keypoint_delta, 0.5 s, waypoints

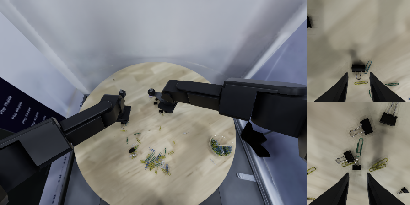R 64 614 302, 0 100 0, 49 0 87, 29. L -155 610 245, 1 100 0, 100 -1 -10, 36. Base. Camera 645, -1 87 49, 100 1 0

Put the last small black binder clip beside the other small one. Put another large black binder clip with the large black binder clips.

R500500500498500496502500504 L499503500503500499494499500 B500500500
